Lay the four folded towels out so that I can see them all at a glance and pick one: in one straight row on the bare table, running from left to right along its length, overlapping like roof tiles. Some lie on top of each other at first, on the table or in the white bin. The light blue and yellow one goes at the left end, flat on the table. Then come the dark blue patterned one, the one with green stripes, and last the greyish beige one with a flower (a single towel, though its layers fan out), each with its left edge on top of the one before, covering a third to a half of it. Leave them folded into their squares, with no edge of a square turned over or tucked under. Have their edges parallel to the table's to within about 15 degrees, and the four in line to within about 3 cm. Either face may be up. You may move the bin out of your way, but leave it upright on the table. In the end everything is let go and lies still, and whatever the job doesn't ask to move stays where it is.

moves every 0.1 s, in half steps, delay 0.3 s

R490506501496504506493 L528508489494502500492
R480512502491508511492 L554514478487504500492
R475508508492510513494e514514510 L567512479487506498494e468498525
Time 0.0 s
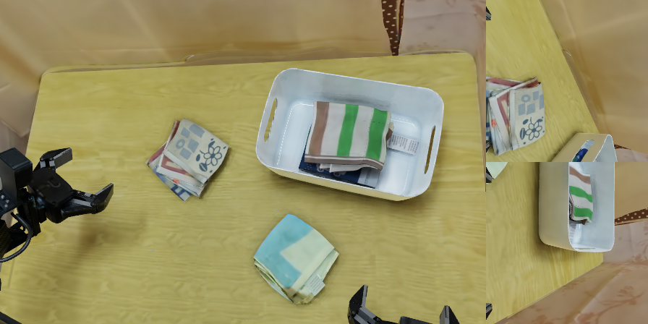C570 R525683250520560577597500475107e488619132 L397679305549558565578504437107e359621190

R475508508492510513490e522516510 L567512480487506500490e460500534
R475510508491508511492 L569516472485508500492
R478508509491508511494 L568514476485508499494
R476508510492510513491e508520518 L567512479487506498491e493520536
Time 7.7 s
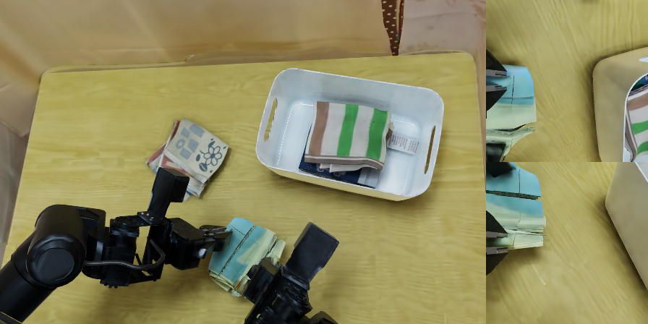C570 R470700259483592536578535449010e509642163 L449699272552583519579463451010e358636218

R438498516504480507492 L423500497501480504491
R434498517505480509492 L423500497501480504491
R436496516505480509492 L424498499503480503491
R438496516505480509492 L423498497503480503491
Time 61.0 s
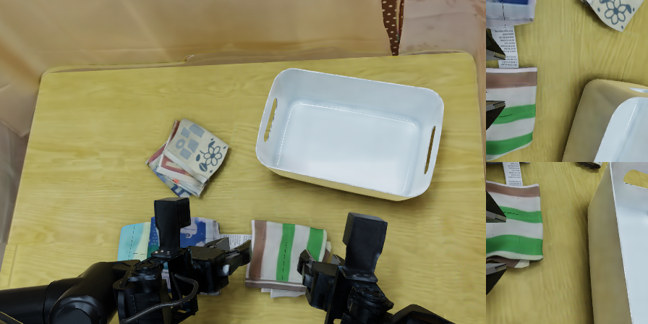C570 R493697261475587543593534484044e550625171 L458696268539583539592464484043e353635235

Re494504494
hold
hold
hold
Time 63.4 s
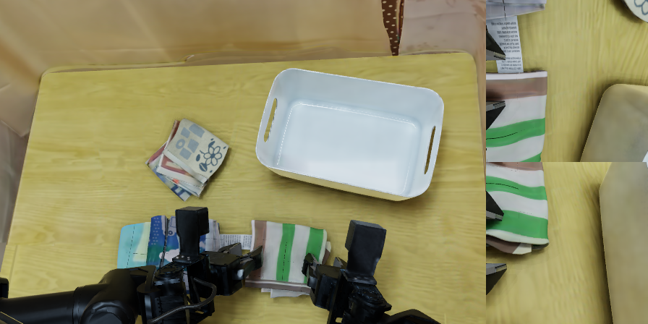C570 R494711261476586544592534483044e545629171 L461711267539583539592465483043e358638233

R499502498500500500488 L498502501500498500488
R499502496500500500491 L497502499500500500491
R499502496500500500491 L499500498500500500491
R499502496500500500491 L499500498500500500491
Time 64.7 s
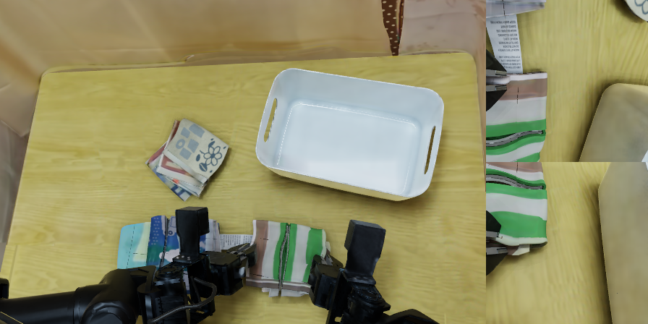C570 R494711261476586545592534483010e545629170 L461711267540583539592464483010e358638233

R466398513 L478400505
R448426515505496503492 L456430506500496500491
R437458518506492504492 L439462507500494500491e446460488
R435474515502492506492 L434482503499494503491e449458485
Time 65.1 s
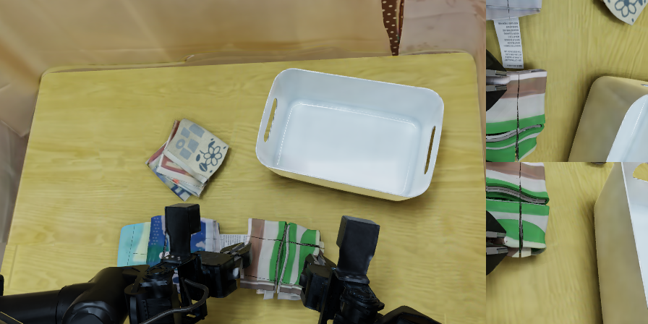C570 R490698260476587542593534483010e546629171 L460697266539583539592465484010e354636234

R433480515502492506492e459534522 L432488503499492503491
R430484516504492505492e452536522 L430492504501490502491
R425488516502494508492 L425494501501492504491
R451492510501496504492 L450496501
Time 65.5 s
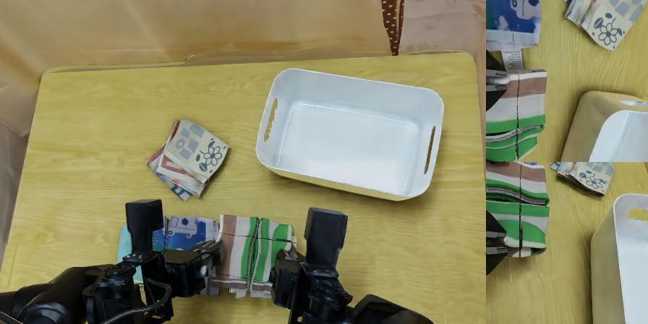C570 R479690262472586542593536488010e542632174 L448689266537584540593465487010e344628233

R456500512501496504492 L451504503501494502491
R448510515501494504492 L439510505500492500491
R457508510501494504492 L450510501
R485528507 L475532500
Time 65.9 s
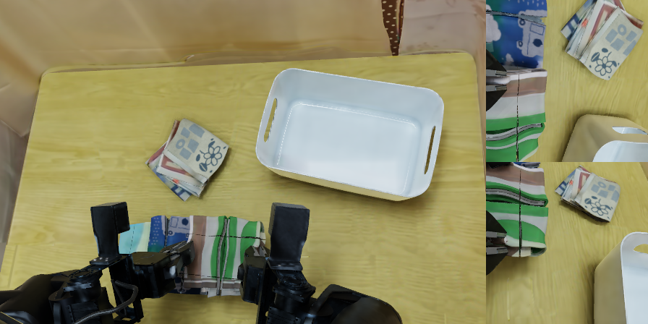C570 R467689264468585541592539492010e534638177 L436689266533584542594467492010e336618234

R508556506 L492552502e512518473
R510542505 L497540503e513518475
R509538503 L501522502
R508546506 L508518504
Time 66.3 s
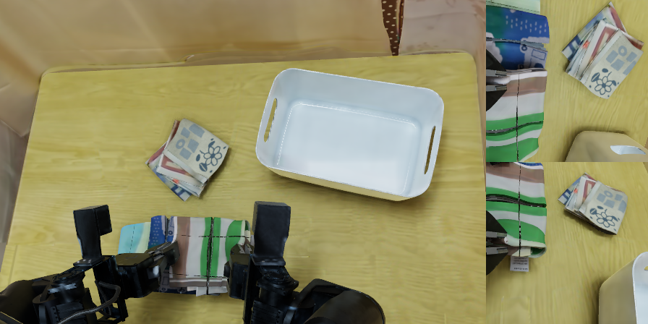C570 R460695265465584541591541496010e531640180 L428693267533584543594467494010e332613234

R509556503 L511518503
R508554504 L513514502
R506528504500502500514 L509506503500500500514
R504504505 L503500503
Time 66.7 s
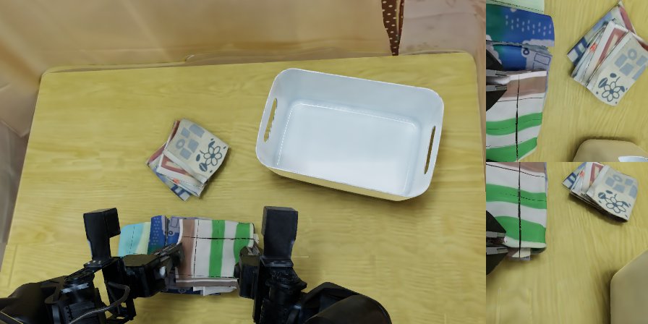C570 R462705265465584541591540496010e531640179 L429699266532584543594467495010e334616231

R502496508500502500508 L501496504502498499507
R502496508 L501496502
R505462509503500501511 L498478501500500500511
R509430508503500501511 L494462502500500500512
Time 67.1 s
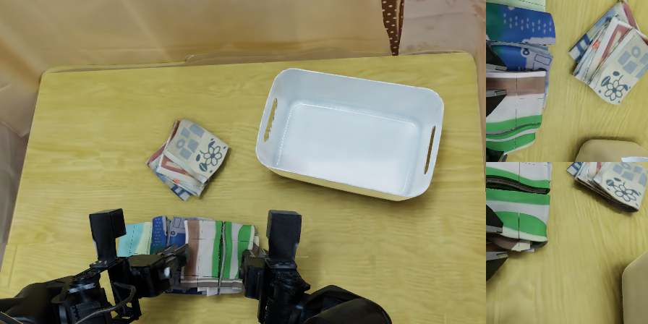C570 R463710264465585540591540495021e530640179 L430700267532584543594467495020e335618230

R513412508502502499520e505496488 L492452502500500500521
R515408508502502499515e501498491 L490450501500500500515
R505442509503502501509 L494468502500500500509
R502480508 L499490503
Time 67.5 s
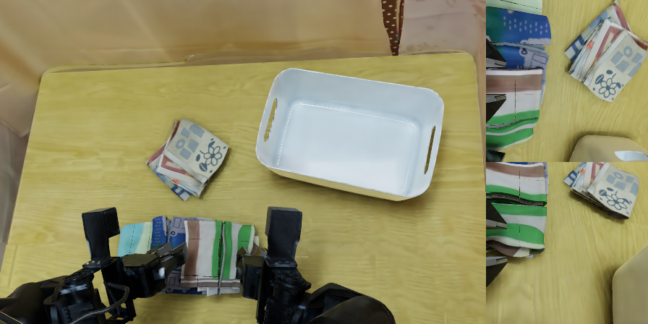C570 R464701264465585540591540495032e532639179 L429695267531584544594468494032e334616231

R503496501
R501496502
R501496504
hold
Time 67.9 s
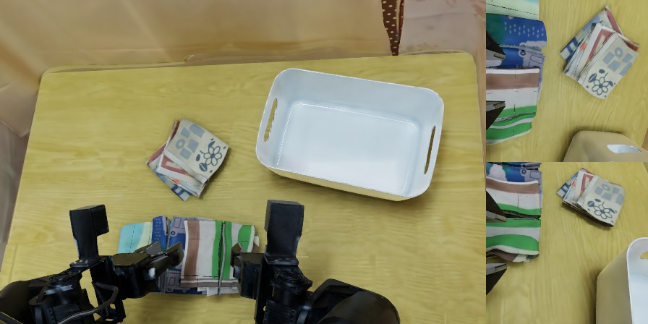C570 R465692265465585541591540495044e532639178 L428690267531584544594468494044e331612233

hold
hold
hold
hold
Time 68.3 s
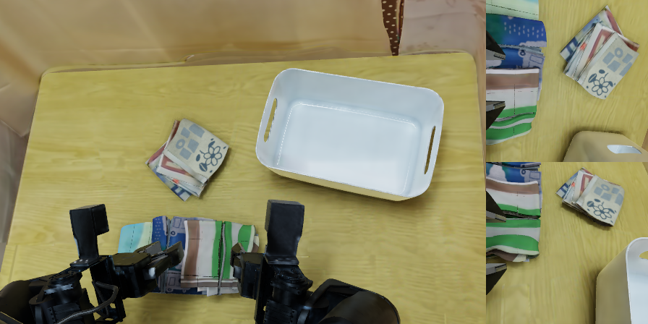C570 R465692265465584541591540494044e531640178 L428690267531584544595468495044e331612234

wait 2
R489500518499506503500 L492502528497508499500
R480500536497514503500 L482502556496516499500
R474500544497516503500 L478498581500520500500
R472498543497516503500 L479500578500520500500
R472498543497516503500 L477502579501520502500
R472498543495516504500 L476502577501520502500
R472502545495516504500 L477502579501520502500
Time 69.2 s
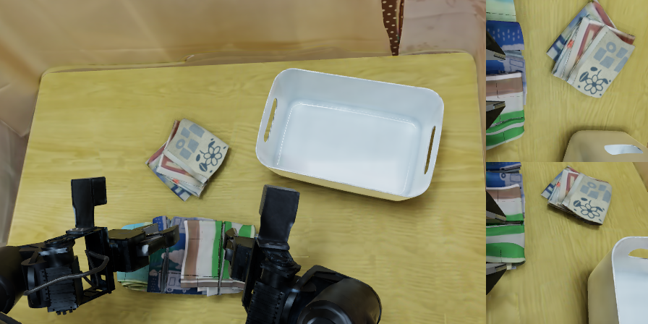C570 R462692272468585542590541485044e525642182 L425690276537586536593466486044e329606246

R470502545497516503500 L478502581501520502500
R472504543496516501500 L478502581500520500500
R469506541497518503500 L478506581501520502500
R468510544497518503500e475502540 L480508580501518502500e513518515
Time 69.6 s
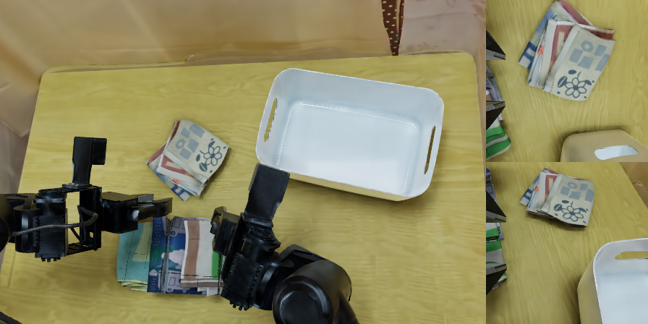C570 R457692281472586543587542473044e516645188 L421691290542587528590465473044e328598257

R467512540495516504500e483500545 L484508581500518500500
R470512543496514501500 L484510581502518499500
R468514544496516501500 L485510583503518501500
R469514540496516501500 L485512572501516502500
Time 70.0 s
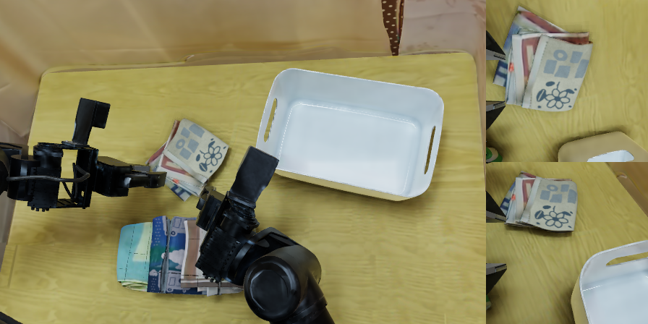C570 R451693290476586545581543461044e508647194 L417693303545587518585465460044e331598263

R478510524498510501500e499494536 L494504552501510502500
R483508520498508501500e514494536 L494504540500508500500
R490512522499506498500 L495508535500510500500
R488508521498506501500 L492510534501508502500
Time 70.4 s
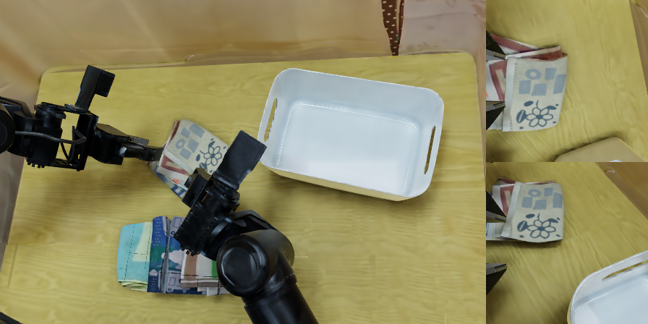C570 R445695298479587545575543451044e501646202 L414696317546588512579466449044e335604267

R486506515498506501500 L497506528500506500500
R490506514e511492528 L495506523500506500500
R493506511500504500500e521492531 L495504518
R501506510 L496504514501504502500
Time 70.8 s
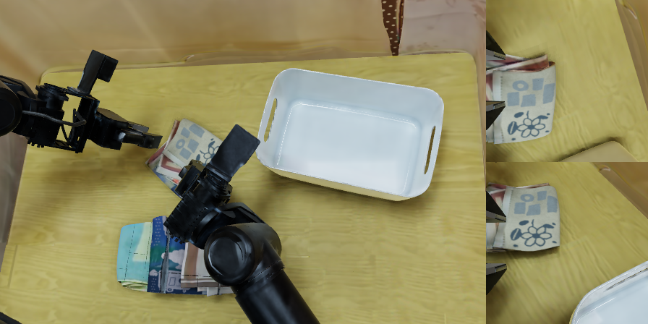C570 R442697302481587545573543447044e501645207 L413697324547588509576465445044e339607270

R498506507499502498500 L497506511
R496506506 L497506511500504500500
R494504506500504500500e512492524 L497506509
R496504508e517490526 L495506512499504503500
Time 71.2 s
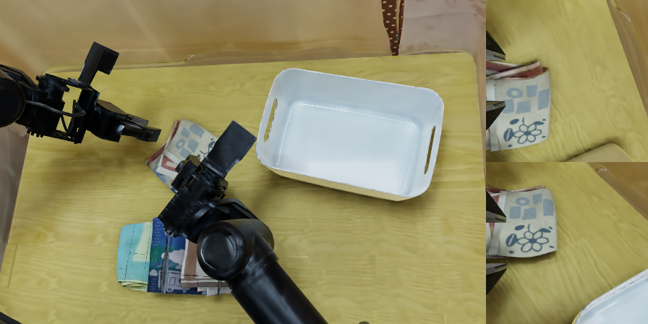C570 R441698304482587545571543444044e503644211 L412697327547588507574466442044e341608273

R502504506 L497504505
R503504503 L499502504
R502504499
R502504499
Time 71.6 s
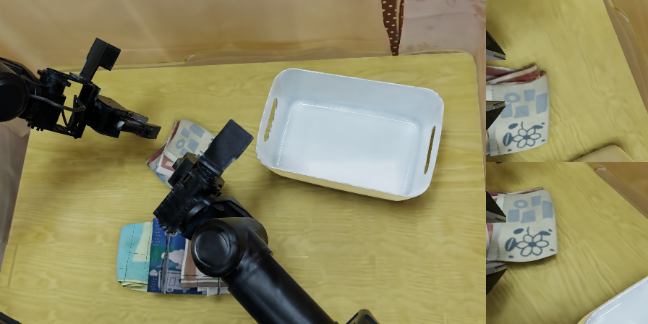C570 R440698305483588545570543443044e504643214 L412698329547588506573465441044e342609274

R501504497
R501504497
hold
hold
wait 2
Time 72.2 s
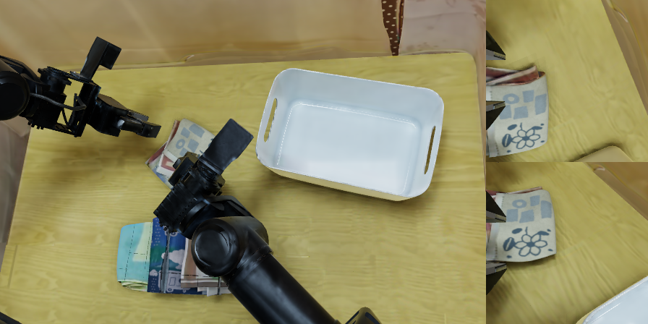C570 R440698306483588545570543443044e504643215 L412698329546588505573466440044e343609274

R503522501 L503520497502498499500
R503540503498498501500 L505536496
R503542501 L505542490
R499530504 L504534492498498501500
R497516503e511492520 L503518497
R497512503e513492521 L502514499
R502512506 L501516502
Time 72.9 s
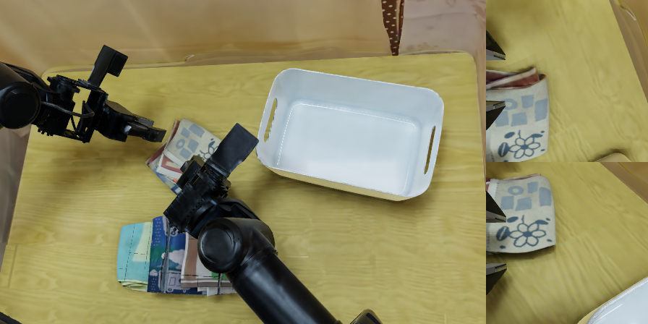C570 R441705306483588544570543443044e504643216 L412704329546588506573466441044e344612274

R503516503 L502516499
R501512502 L501512502
R498508501 L501510502
R496508501e505494515 L501510502
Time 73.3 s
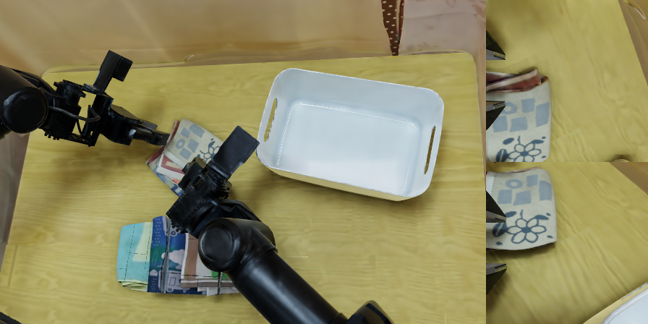C570 R440709306483588544570543443044e505642218 L413708328546589506573466441044e346614273

R496510501e507492517 L502512499
R502508506 L502512499
R503504503501500497460 L502506499500500500460
R499500503499500498460 L501502502500500500460
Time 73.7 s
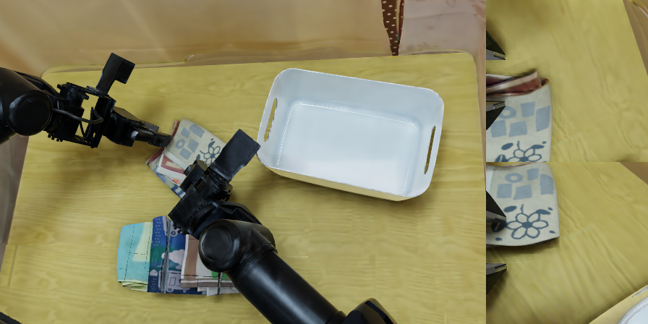C570 R440711306482588544570543443044e505641219 L413710328546589506573466441044e347615273

R498498501500498500469 L499500503502500499469
R500502500500498500488 L499502498500500500488
R500500500500500500491 L500502494497500499491
R500500500500500500491 L500502494498500501491
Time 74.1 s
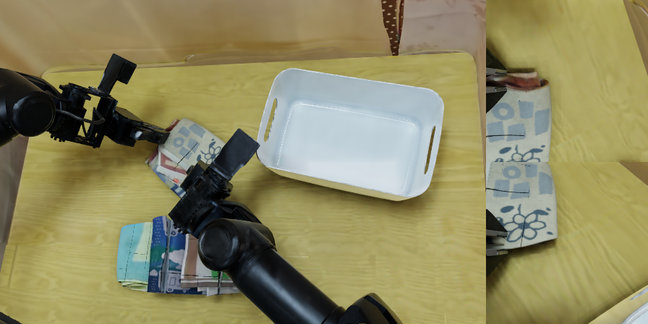C570 R440712306483588545571542443011e505641220 L413711329546588507573466441011e348616273

R500500500500500500491 L499502496500500500491
L499502496
L499502496
hold
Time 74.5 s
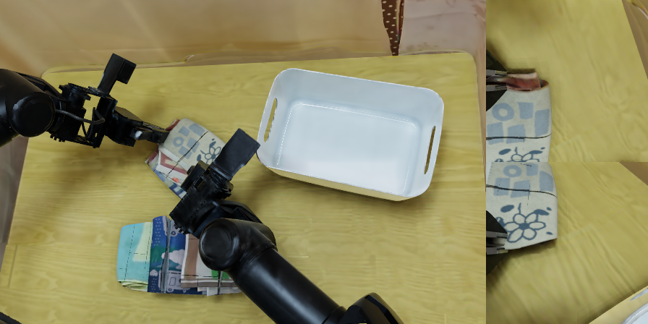C570 R440712306483588545571542444010e505641220 L413711329546588507573466441010e347616273

hold
hold
hold
hold
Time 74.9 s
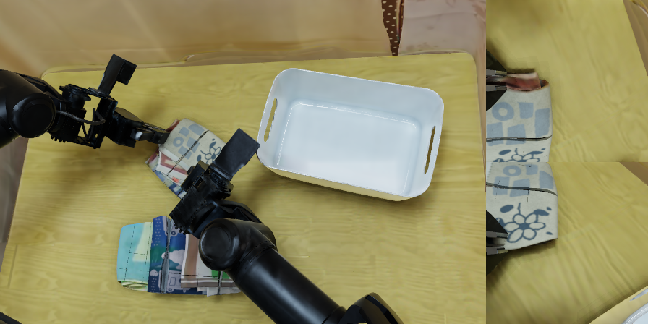C570 R440712306483588545571542444010e505641220 L413711329547588507573466441010e347615273

R497472503 L503474495
R493444504 L506448492
R497416509503496501492 L507420496500496500491
R504402507503494501492 L507404496502494499491
R511396507503494501492 L508396498504494499491
R508396506503494501492 L507398496503494501491
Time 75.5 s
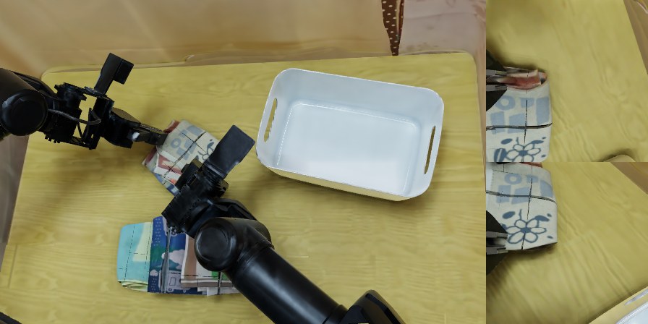C570 R439705305483588543571541443010e507640221 L414705326546588506574465442010e344612273

R506436506 L505438503e486482494
R502476508 L502478508e496500495
R503498501e508496506 L502496506
Re508496506 L502496506
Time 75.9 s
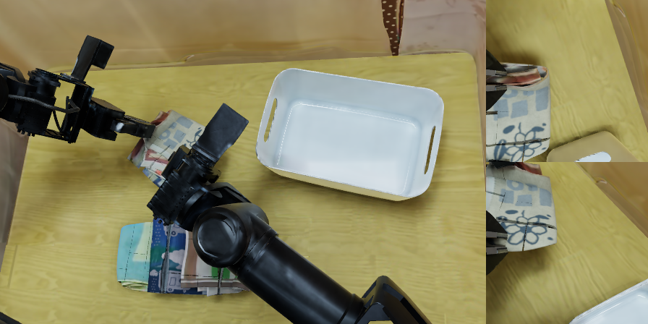C570 R440687306481588543573542446010e512639222 L415687324545589508577465446010e338604272

R503496503 L502496508
R503496503 L501496510
R503498503 L501496508
L502496506
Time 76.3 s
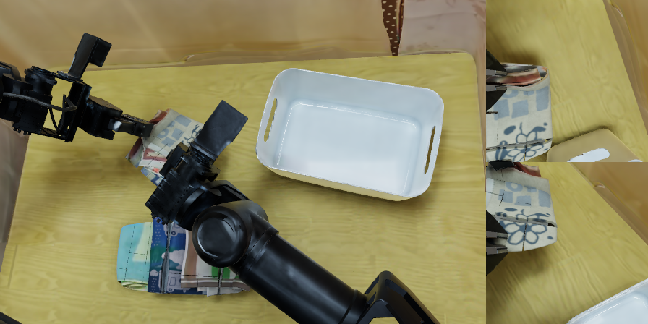C570 R440686306481588543573542447010e513638223 L415686323545589507577465446010e338604272

L501498504
hold
hold
hold
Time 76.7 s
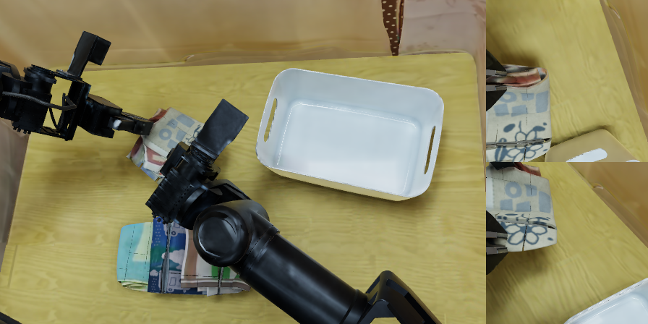C570 R440685306481588543573542447010e513638223 L415685324545589508577466446010e338604272

hold
hold
hold
hold
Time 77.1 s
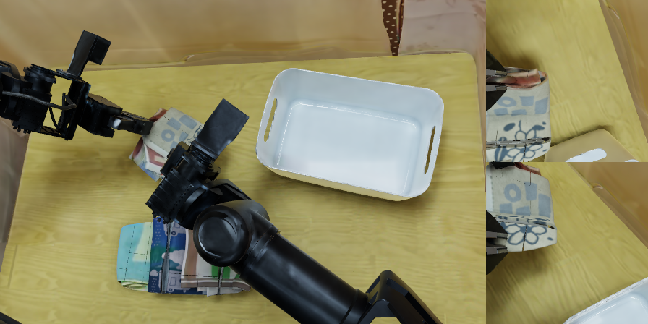C570 R441685306481588543573542447010e514638223 L415685324545589509577466446010e338604272

hold
hold
hold
hold
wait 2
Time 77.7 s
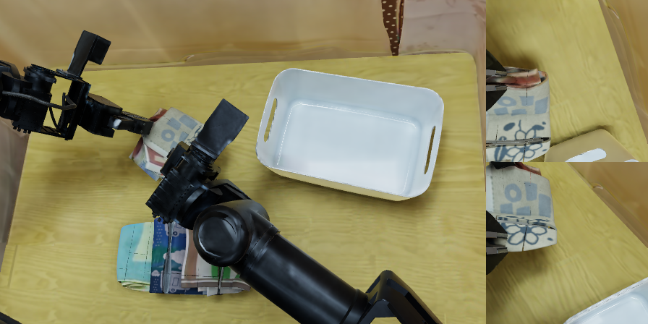C570 R441685306481588543573542447010e514638223 L415685324545589509577466446010e338604272

hold
hold
hold
R514498479499492498492 L512498473499494498491
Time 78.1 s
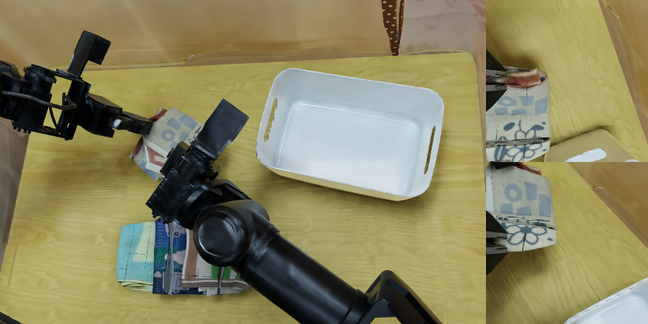C570 R441685306481588543573542447010e514638223 L415685324545589509577466446010e338604271

R529494459499486498492 L525494446501486497491
R538496448499484496492 L527496426498486501491
R537498446497484497492 L524498425498486501491
R537498446497484497492 L527496426497486499491
R538498448499484496492 L524498425496486499491
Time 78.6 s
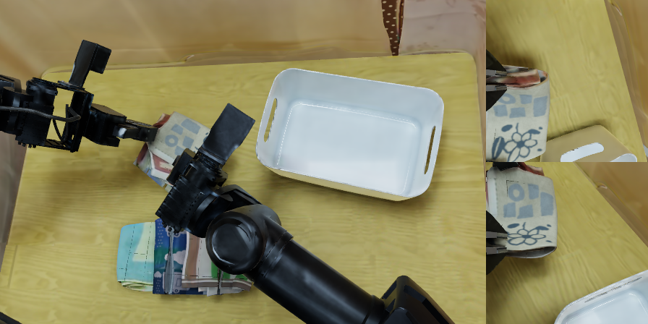C570 R444684301479588542577542452010e520638221 L419684319545588513580466451010e335603268

R538498448499484496492 L527498426497486499491
R538500448497484497492 L529498426497486499491
R538500450497484497492 L530496425497486499491e496530455
R542500453499484496492 L534498428497484499491e504544448
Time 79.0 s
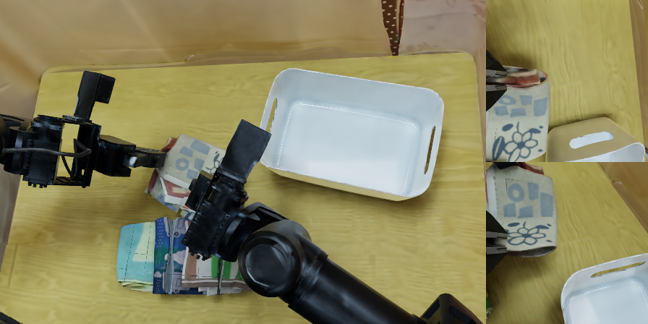C570 R452683291476589539583540461010e530636215 L424683306544588518585466460010e332602262

R545502456499482496492 L538500429497482499491
R545502456499482496492 L537502431497484499491
R548504459499482496492 L541504432497484497491
R548506461498482494492 L544506433497482497491
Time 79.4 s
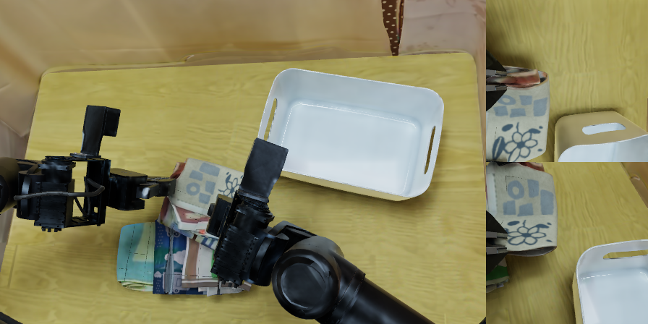C570 R459683281473590535588537470010e541632209 L430683292541588523589466470010e332608254

R551506463500484494492 L544506435497482497491
R548510461500482494492 L544510433497482497491
R550518461498482494492 L543512431497482497491
R542516468498486494492 L537512440495486497491
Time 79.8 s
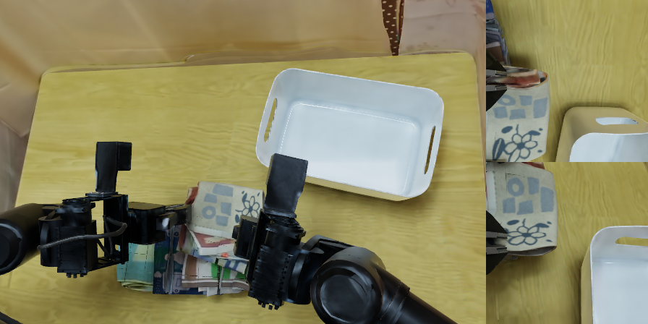C570 R469684273472591530592535482010e550626205 L438683280539588529592465482010e336619242

R536532476499490496492 L526528456496492499491
R532550481499492498492 L517550467498494501491
R531568484 L509560476e522514464
R520574485 L502562480
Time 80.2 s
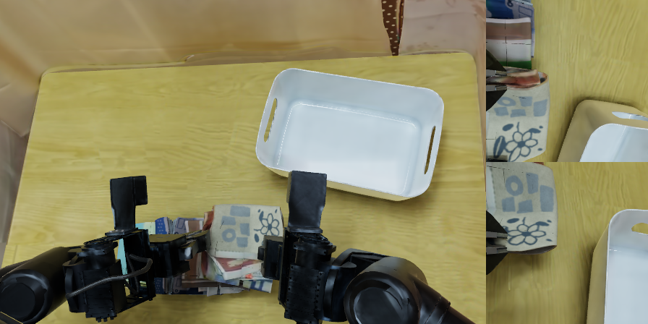C570 R477687266471592527594532493010e556621200 L446686270536587533593464493010e344627230

R511568490 L501542489
R504562494 L504524492
R501558497 L509514495
R503558497 L509512495
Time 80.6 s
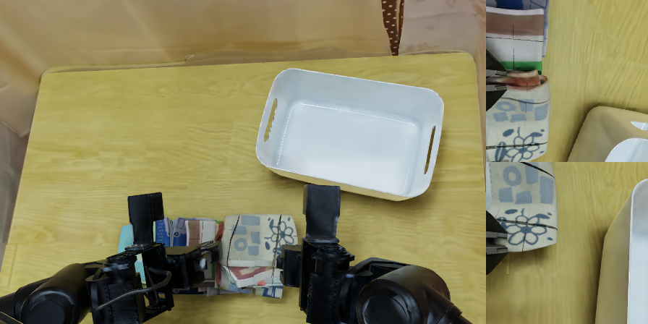C570 R482699264471592526595531495010e556621198 L448697267536587533593464495010e348630224

R501534496498500501514e485516492 L506506494498500501514
R501510496e491510492 L503502495
R499500496500500500508 L499500496500500500508
hold
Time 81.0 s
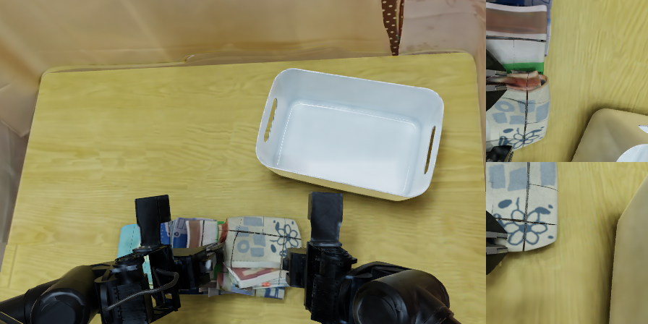C570 R483710264471592526595531495010e554624198 L449699266536587533593464495010e350631223

R501466497499500498511 L494480496498500501511
R508430498499500498512 L492462496498502501511
R510408505503500501521 L491452499500502500520
R514408506502500499515 L487450500500500500515
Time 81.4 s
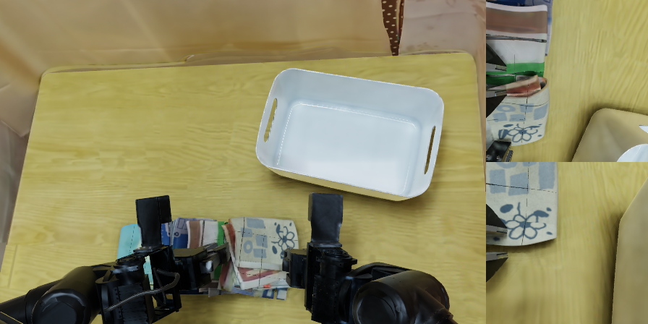C570 R483709263471592526595531495022e554624197 L449699266535588533593464495022e350631223

R509446503502500499509 L493470498499500498509
R506482504 L497492497
L497502497
hold
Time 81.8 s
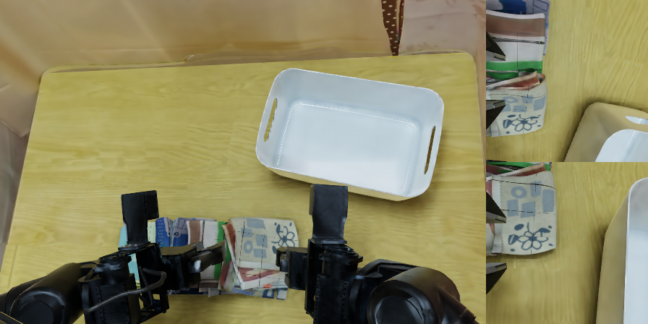C570 R484693263471592525595531495043e558619196 L448690266536587533593464495043e347629224

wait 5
R504486507503504495507 L486478515503504503507
R511472513505508490507 L472456530506506504507
R512464517507508489505 L467446542508508504505
R508476512504504492500 L479466528505506503500
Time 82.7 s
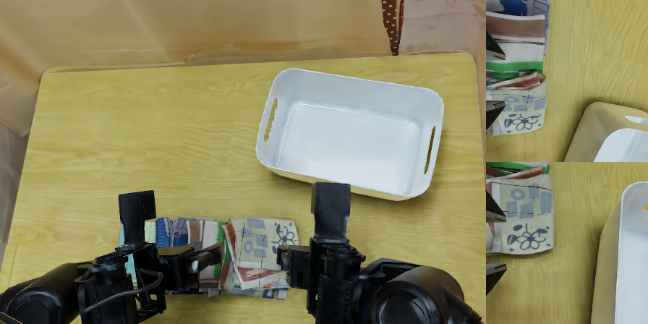C570 R485691264472592527595530494045e559618195 L447689266536588532593464495045e345628225

R507476515504506492507 L478466530507504502507
R512468517507508489507 L471456533506506504507
R509460520507508489500 L465448541508508506505
R506474513504506494500 L478466528507506502500
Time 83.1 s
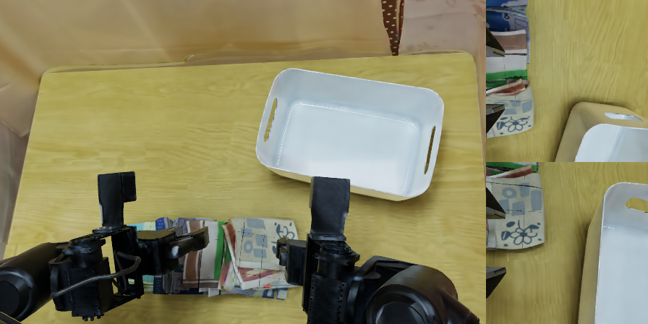C570 R488686266480593531597524491052e559618196 L441681272535587534593466490051e340623232

R505474515506506494507 L478466528507506502507
R512470517507508489507 L470456531506506504507e472456532
R509466520507508489500 L467450540508506506505e471448535
R505474515504506494500 L477468526506506504500
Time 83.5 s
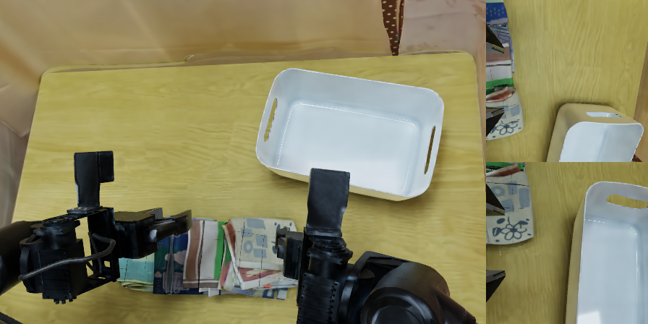C570 R490680269488593535597518486058e559618196 L436672278535587536594468484058e334616239

R504478511505504496507 L482474523505504503507
R507480510504504494507 L483474518503504503507
R506482511504504494505 L483474520505504503500
R504484511503504495500 L487478517
